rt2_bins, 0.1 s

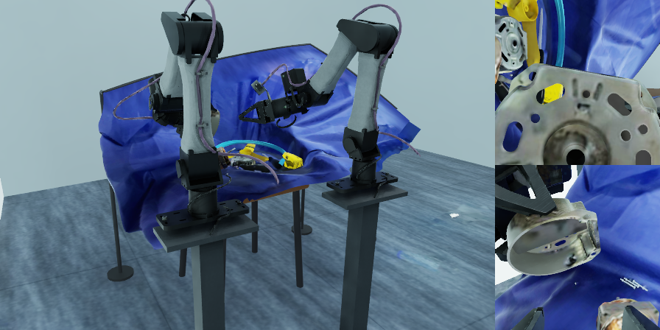R 317 -29 186, 40 89 -23, 89 -44 -15, 39. L 332 77 174, 38 -87 -31, 0 -33 94, 77. Camera -790 529 421, 85 -44 -30, -46 -89 0

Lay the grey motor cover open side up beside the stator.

0 127 131 128 131 125 133 142 131 127 129 121 130 128 85
